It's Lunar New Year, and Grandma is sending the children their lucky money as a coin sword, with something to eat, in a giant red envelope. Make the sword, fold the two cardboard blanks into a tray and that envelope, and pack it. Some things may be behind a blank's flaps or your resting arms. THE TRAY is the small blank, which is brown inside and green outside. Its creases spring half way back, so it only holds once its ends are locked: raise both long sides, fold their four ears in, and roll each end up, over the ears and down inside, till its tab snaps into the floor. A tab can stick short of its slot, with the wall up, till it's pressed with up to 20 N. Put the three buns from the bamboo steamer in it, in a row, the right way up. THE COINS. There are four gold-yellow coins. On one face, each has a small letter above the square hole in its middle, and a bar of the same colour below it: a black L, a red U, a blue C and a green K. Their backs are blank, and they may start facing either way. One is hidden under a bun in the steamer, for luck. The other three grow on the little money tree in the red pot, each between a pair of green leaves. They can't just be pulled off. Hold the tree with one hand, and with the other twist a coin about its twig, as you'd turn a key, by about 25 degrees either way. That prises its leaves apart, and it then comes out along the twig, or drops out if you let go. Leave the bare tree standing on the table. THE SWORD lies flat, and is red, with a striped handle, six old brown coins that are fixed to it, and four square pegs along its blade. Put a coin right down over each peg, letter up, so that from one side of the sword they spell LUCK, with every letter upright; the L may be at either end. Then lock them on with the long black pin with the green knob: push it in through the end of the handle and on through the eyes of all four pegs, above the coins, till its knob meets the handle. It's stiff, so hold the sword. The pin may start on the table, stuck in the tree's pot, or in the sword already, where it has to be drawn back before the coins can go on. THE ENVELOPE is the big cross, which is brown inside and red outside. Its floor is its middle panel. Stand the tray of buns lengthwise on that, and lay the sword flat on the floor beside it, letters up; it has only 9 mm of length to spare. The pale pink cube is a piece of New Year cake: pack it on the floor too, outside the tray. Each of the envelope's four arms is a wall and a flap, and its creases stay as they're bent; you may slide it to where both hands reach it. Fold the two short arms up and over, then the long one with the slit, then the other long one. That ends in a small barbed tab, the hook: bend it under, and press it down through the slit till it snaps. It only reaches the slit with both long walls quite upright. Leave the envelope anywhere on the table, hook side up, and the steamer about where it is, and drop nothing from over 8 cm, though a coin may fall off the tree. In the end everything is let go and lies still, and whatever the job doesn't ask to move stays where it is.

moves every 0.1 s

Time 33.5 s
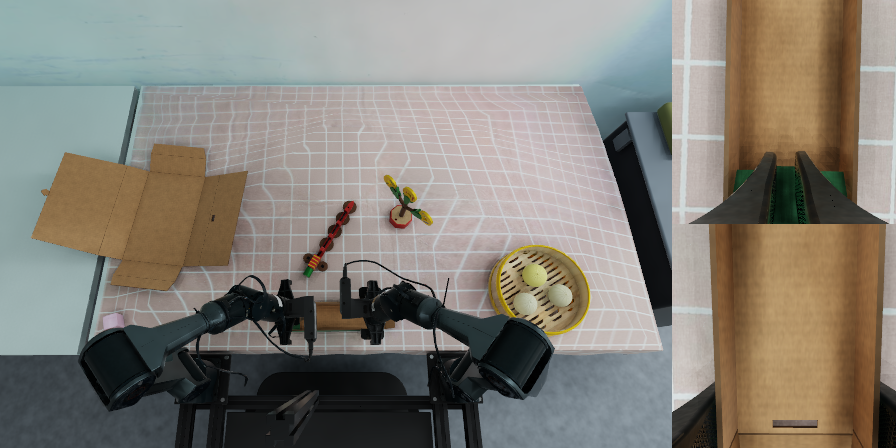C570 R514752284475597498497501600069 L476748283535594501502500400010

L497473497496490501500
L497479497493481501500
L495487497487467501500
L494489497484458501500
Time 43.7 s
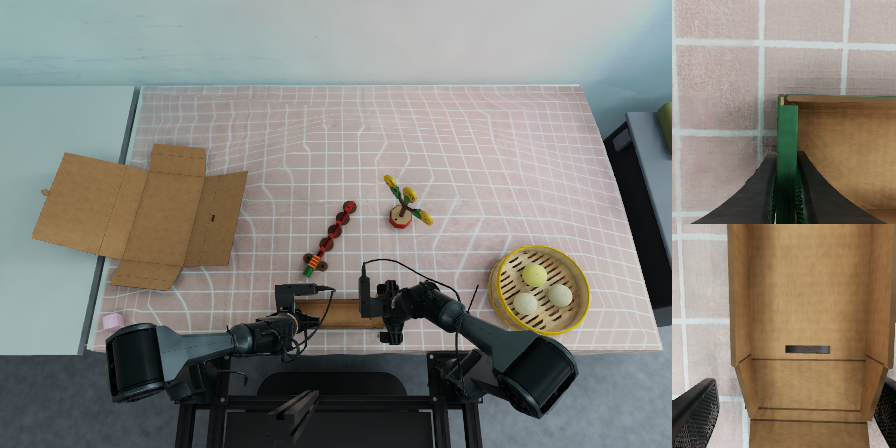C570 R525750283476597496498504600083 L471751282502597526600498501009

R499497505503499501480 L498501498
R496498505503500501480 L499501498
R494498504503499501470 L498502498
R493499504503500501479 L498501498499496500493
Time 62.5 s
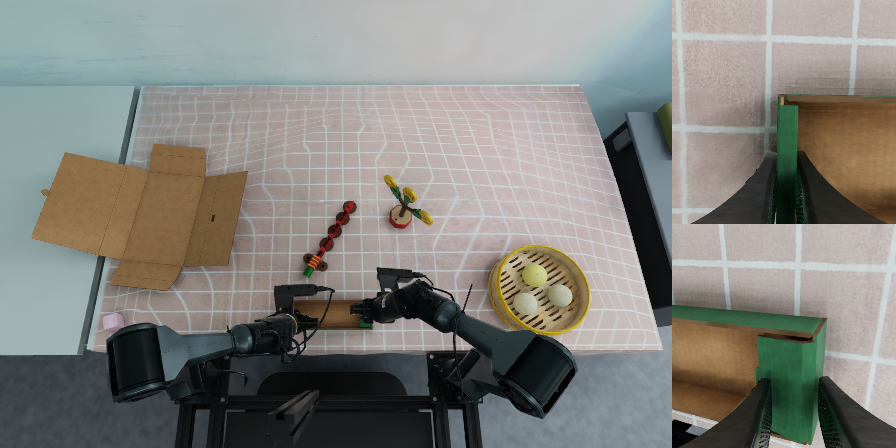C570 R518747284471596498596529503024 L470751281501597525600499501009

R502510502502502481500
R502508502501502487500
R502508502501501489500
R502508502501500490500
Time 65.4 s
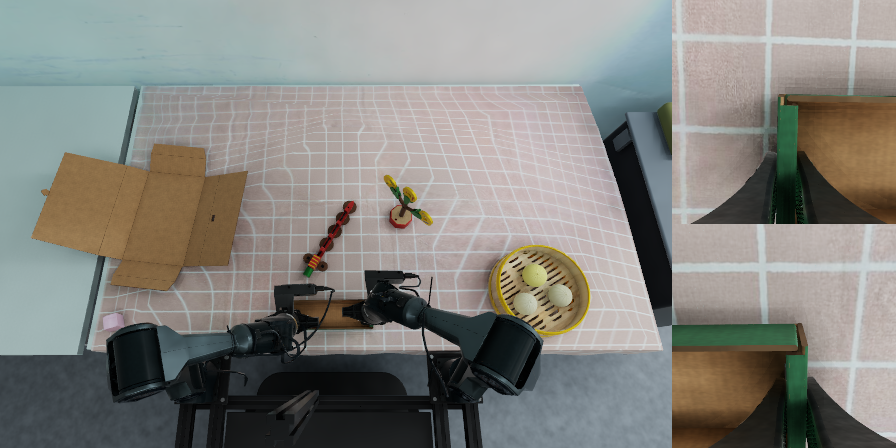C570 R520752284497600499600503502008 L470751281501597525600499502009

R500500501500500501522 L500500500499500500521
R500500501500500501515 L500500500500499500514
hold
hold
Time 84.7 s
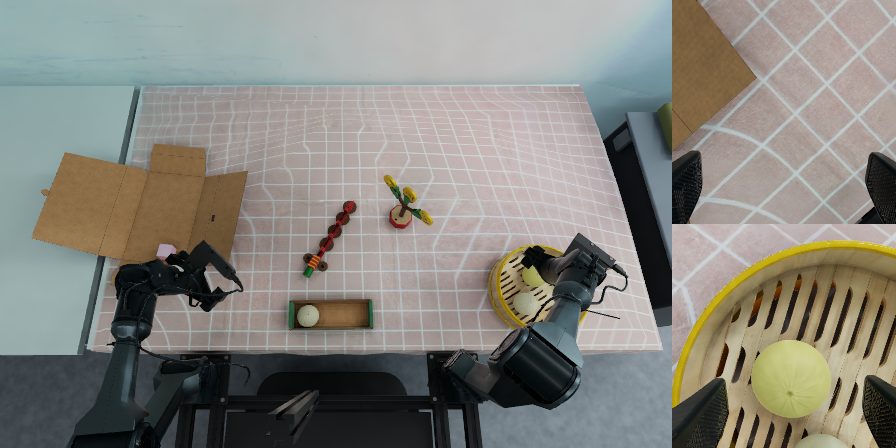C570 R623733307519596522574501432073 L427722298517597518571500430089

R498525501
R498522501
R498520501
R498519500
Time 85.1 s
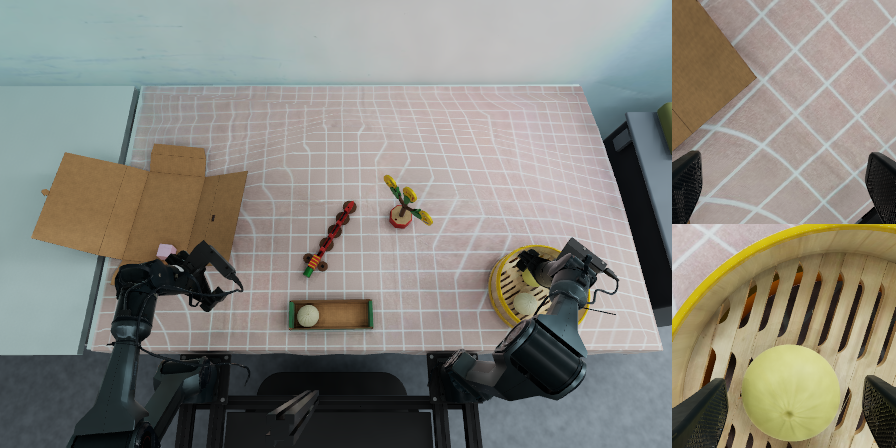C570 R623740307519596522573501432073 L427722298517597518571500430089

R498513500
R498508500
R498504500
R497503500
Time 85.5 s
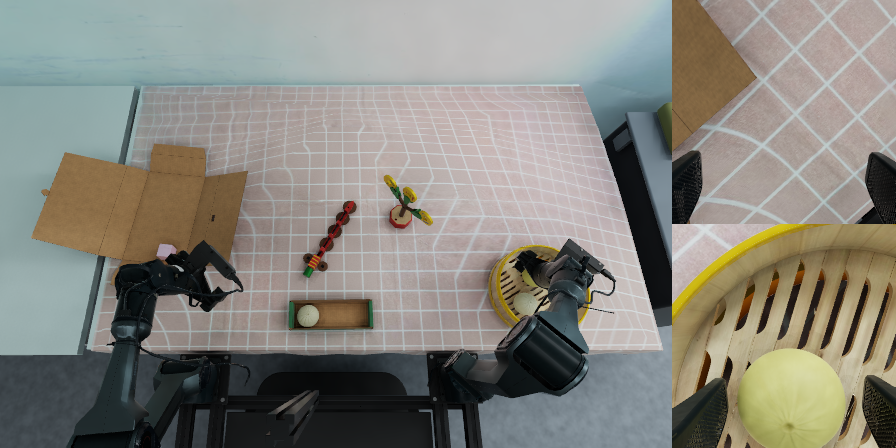C570 R623742308519596522574501432073 L427722298517597518571500430089

R497503499500499501466
R497503499500500501466
R497503499500500501481
R497503499500500501493
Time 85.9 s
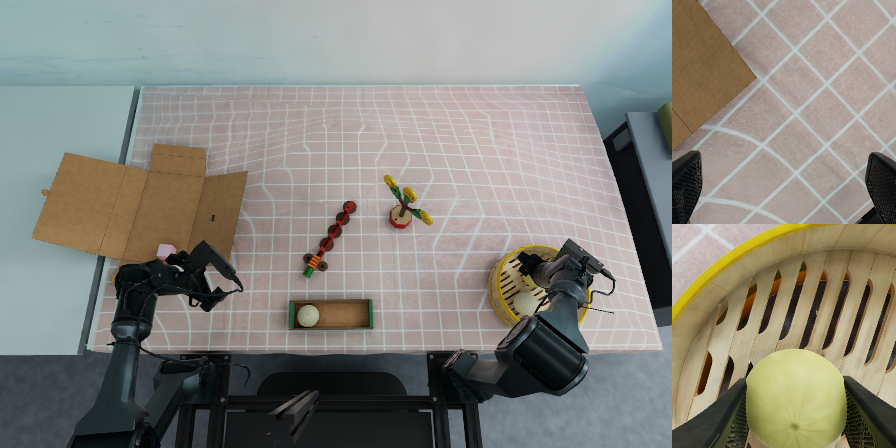C570 R623742308519596522574501433047 L427722298517597518571500430089

R497503499500500501493
R497503499500500501493
R497503499
R497503499
R497502499
R497502499
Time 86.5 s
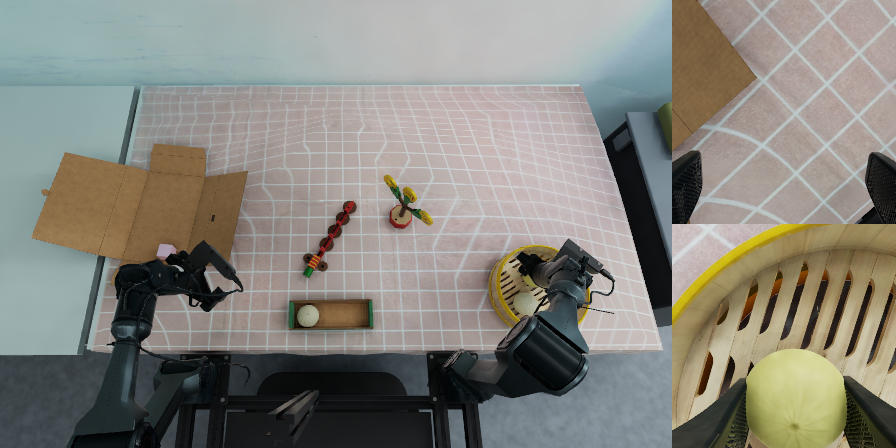C570 R623742308519595523574501433047 L427722298517597518571500430089

R497485499
R497469499
R481454508499498500490
R466446518500495499490
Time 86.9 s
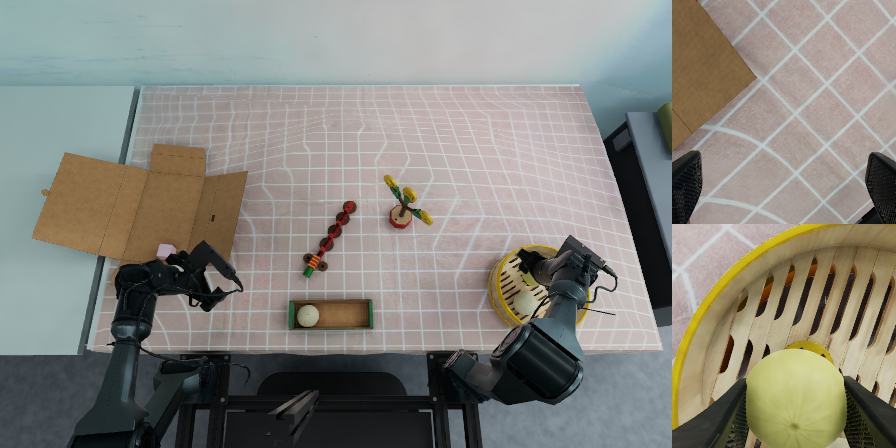C570 R618734309516596521575502434047 L427722298517597518571500430089

R449456528501491498504
R440469531501488499500
R434477532501486499490
R433479533502484499490
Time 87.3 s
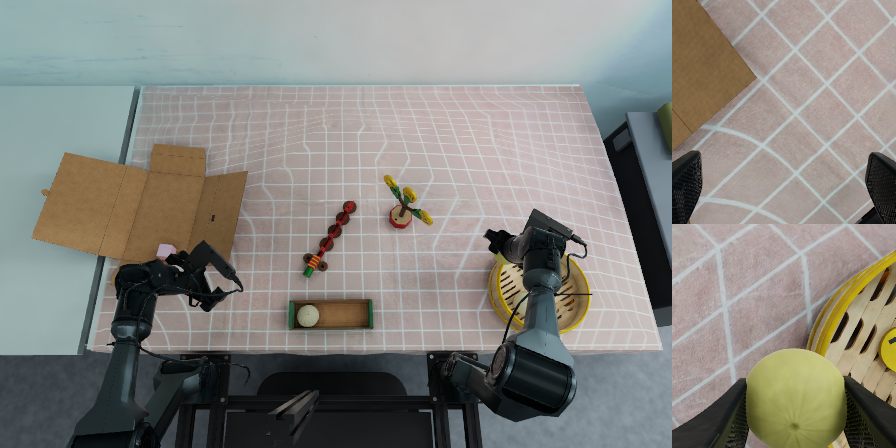C570 R597726320512596523585502447047 L427722298517597518571500430089

R430481525502482498504
R428483518502481498500
R426487504502479498490
R426488496502479499490
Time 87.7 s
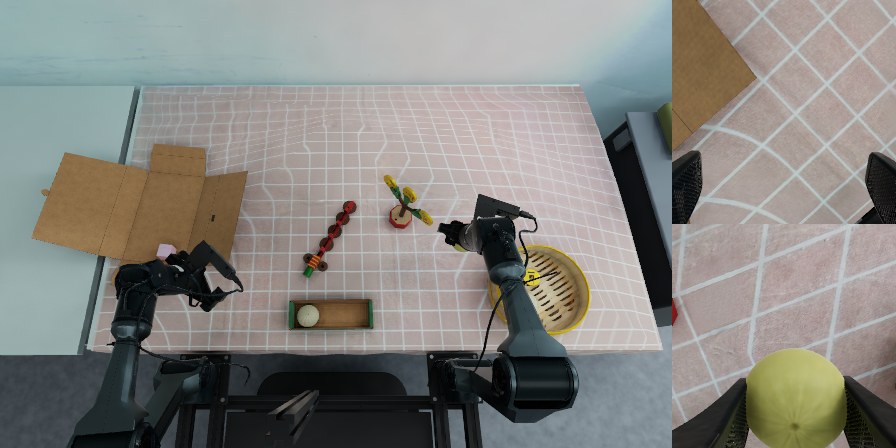C570 R575724325507596525594501467047 L427722298517597518571500430089

R426490489502478499504
R426493485502478499500
R427494483502478499490
R427495483501478499490
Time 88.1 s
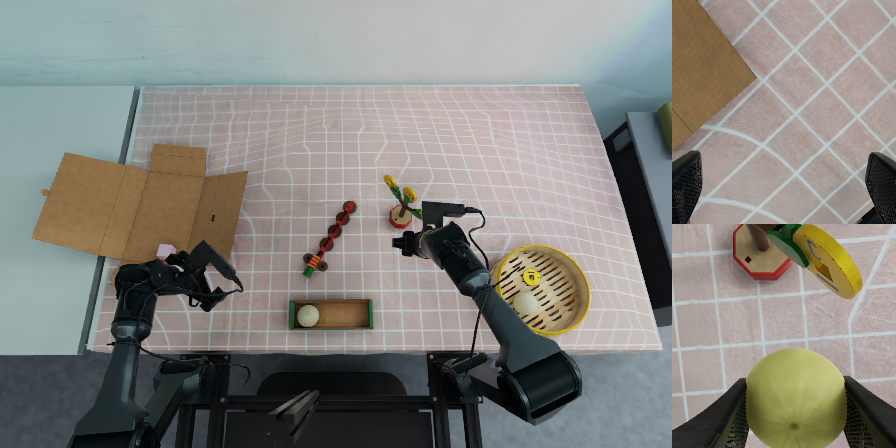C570 R544723321499596528600502498047 L427722298517597518571500430089

R429497478501479499504
R430500475501480499500
R436506465502481500490
R441510457502482500490
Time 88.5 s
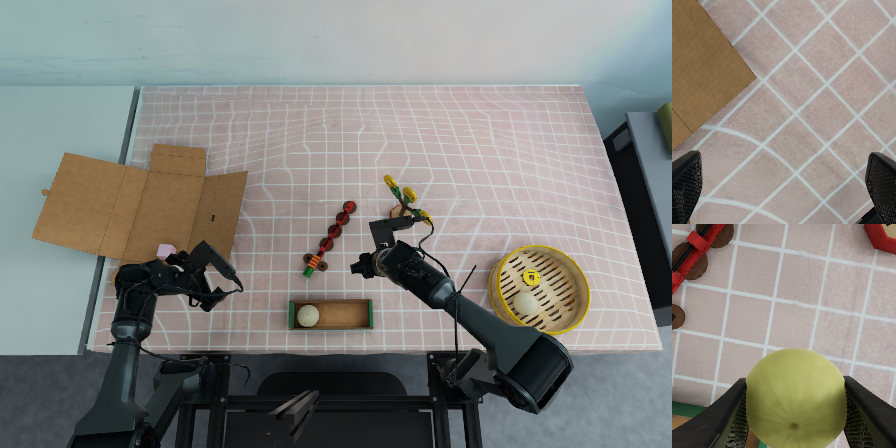C570 R521725310492596526597502523047 L427722298517597518571500430089

R446514451502484501504
R449517448502486500500
R452522448502491500490
R452524449502494501490
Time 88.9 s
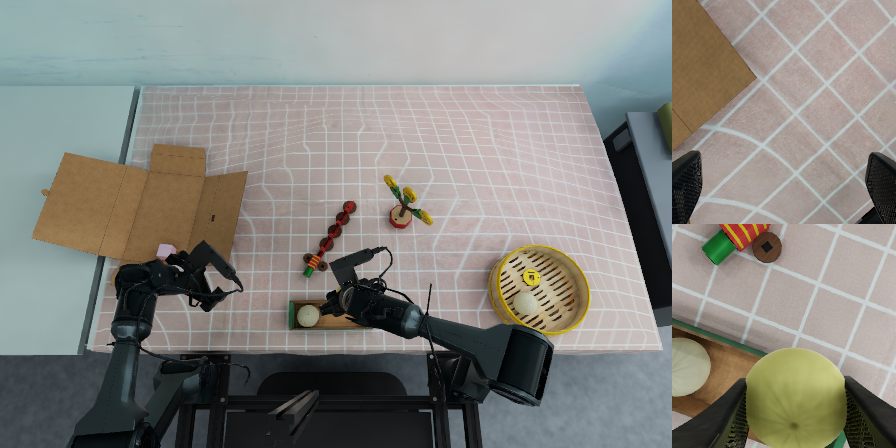C570 R503732292488596525592501539047 L427722298517597518571500430090

R466531465501498501504
R480537481
R491530495502501501490
R496522501
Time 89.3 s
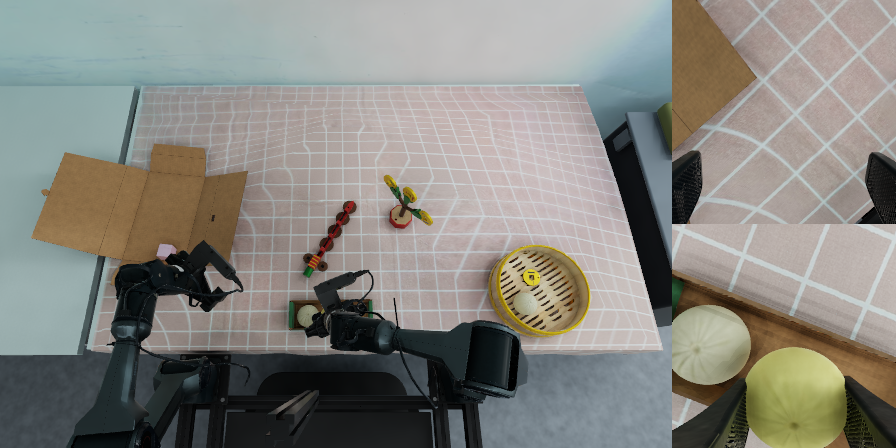C570 R496743284488596525592501540047 L427722298517597518571500430090

R497514503502500501504
R498512503
R499508503501500500490
R499503503
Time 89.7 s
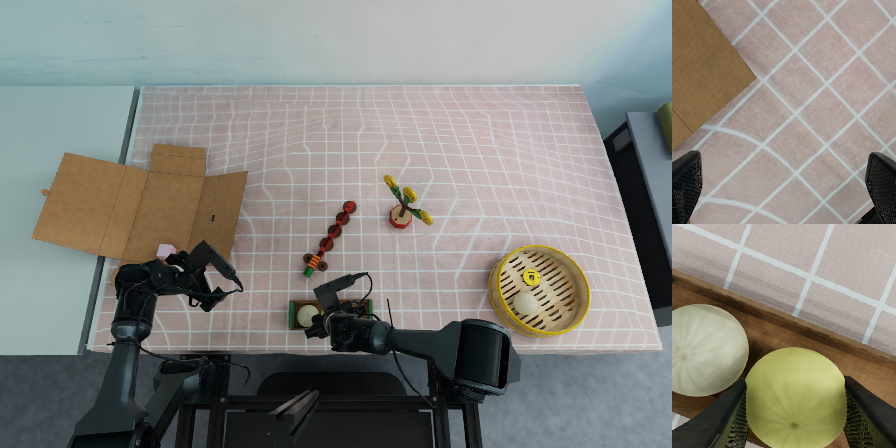C570 R496747284488596525592501540047 L427722298517597518571500430090

R499500503501500500504
R499499502
R499498502501500500490
R499498502
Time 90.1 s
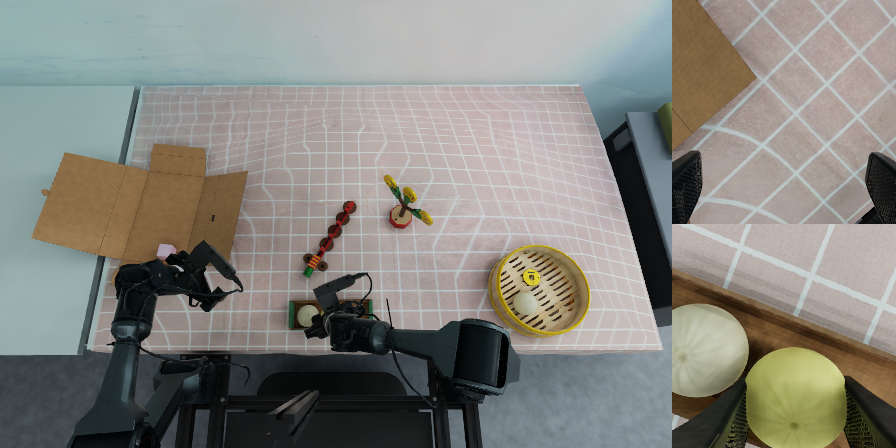C570 R496748284488596525592501540047 L427722298517597518571500430090

R500498503501500500504
R500498503
R500498503501500500490
R499498502
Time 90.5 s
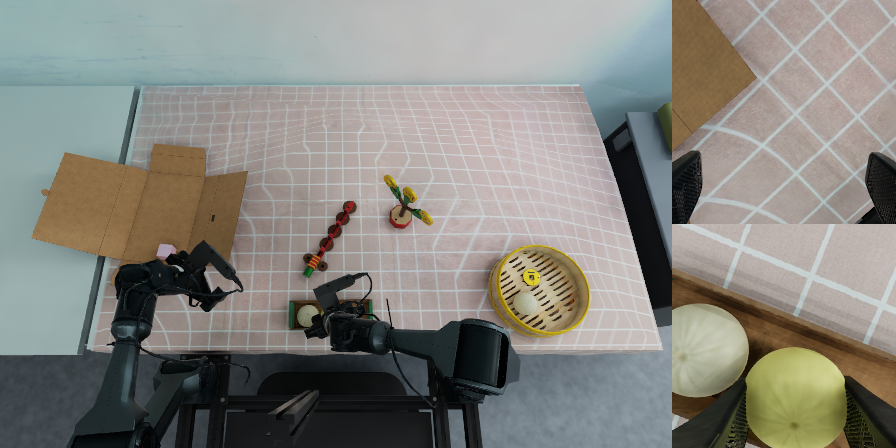C570 R496748284488596525592501540047 L427722298517597518571500430090

R499498502501500501504
R499498502
R500498502501500500490
R500498502
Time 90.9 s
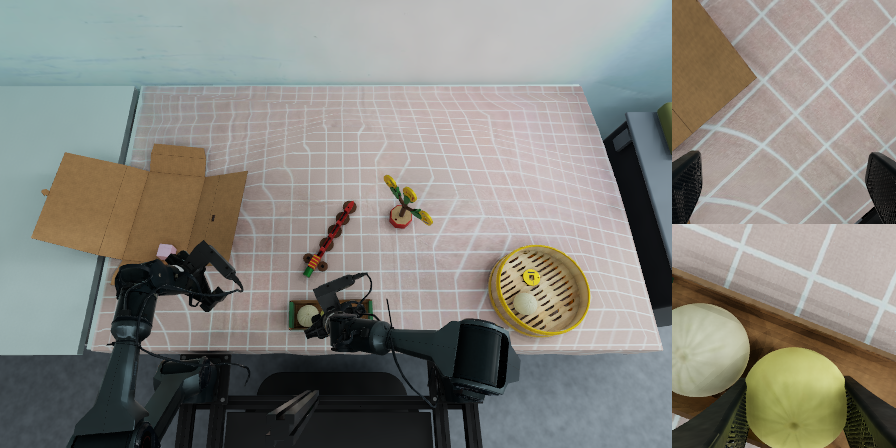C570 R496748284488596525592502540047 L427722298517597518571500430090

R500498503501500500504
R500498503
R500498503501500500490
R500498502
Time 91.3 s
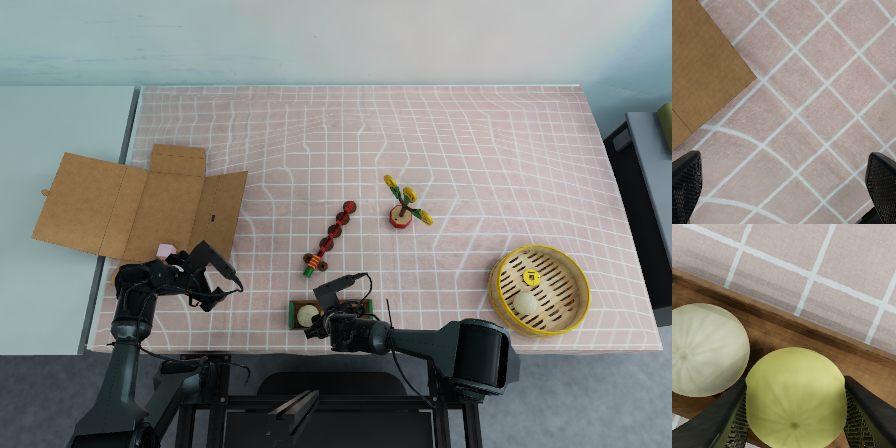C570 R496748284488596525592502540047 L427722298517597518571500430090

R500498502501500500504
R500498502
R500498503501500500490
R500498503
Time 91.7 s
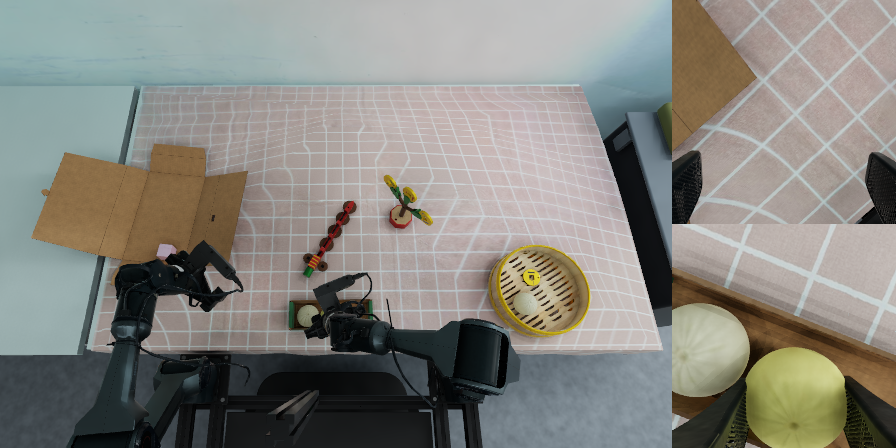C570 R496748284488596525592502540047 L427722298517597518571500430090

R500498502501500500504
R500498502
R500498502501500500490
R500498502501500500514
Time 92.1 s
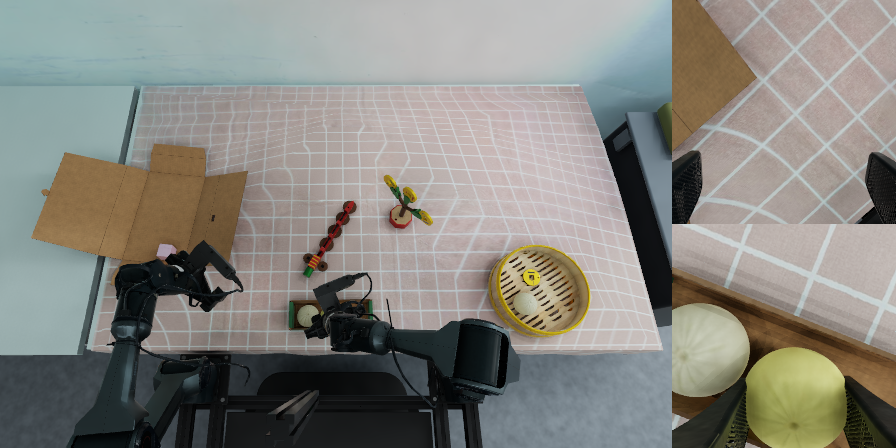C570 R496748284488596525592502540047 L427722298517597518571500430090

R500498502501500500509
R500498502
R500498502
R499498501
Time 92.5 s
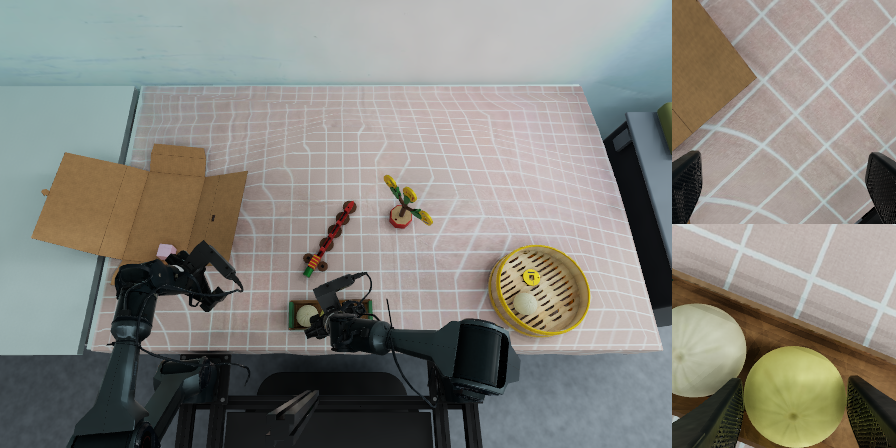C570 R496748284488596525591501541056 L427722298517597518571500430090

hold
hold
R499499501501501501504
R499499501
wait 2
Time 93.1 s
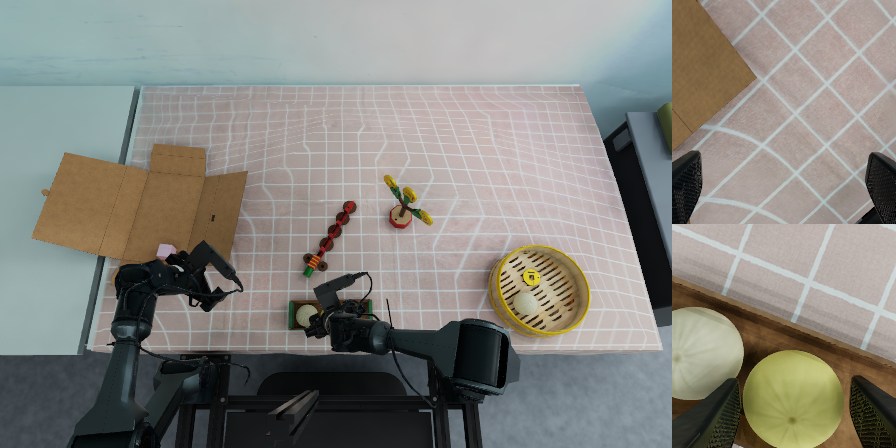C570 R496747285488596526592501540059 L427722298517597518571500430090

hold
hold
R500495499
R500491499
R503477500
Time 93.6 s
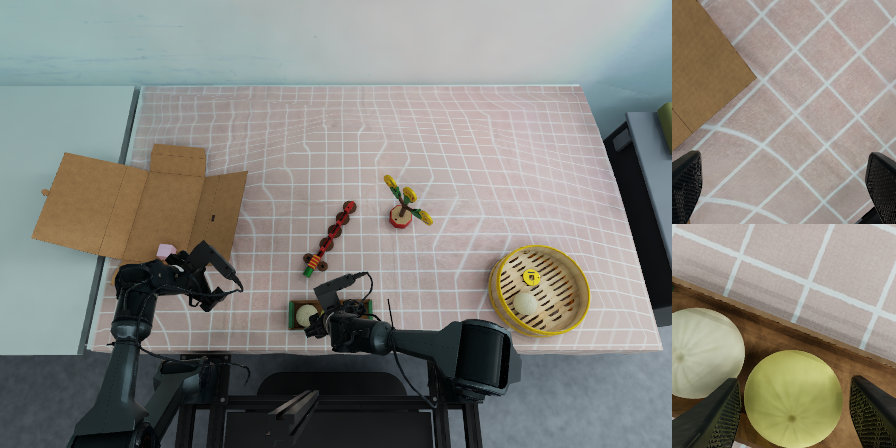C570 R496747285487596526592501539059 L427722298517597518571500430090

R505464500
R528463502499504500500
R552469503499509500500
R572482504499517499500
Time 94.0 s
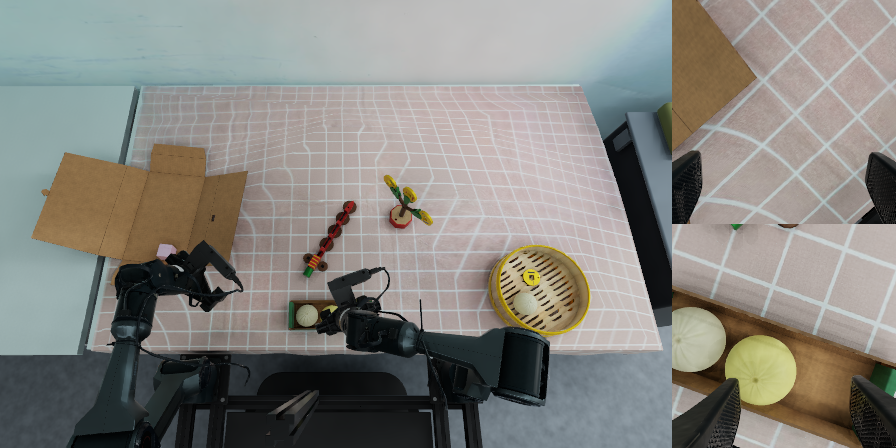C570 R506734286487595528594503534059 L427722298517597518571500430090

R581492504498522498500
R582495504498528498500
R582495504498530499500
R582495504498533499515
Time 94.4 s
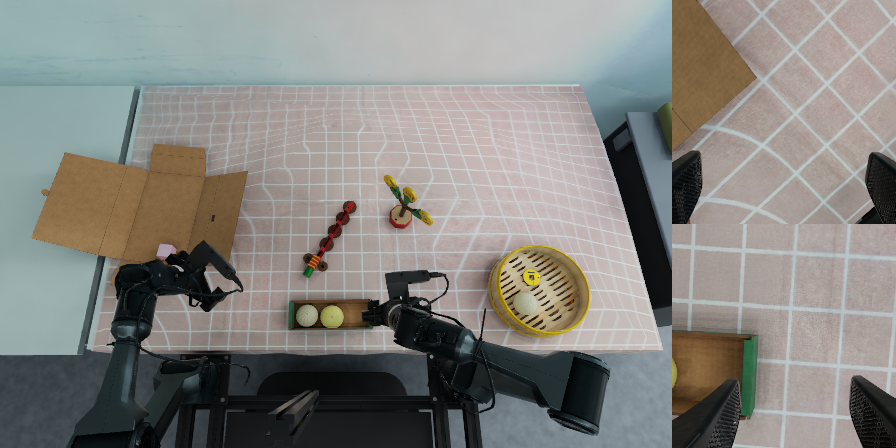C570 R533731288496595530600502505063 L427722298517597518571500430090

R582495503498533499515
R577496502498532499507
R571496500498529499500
R561496499498524499500
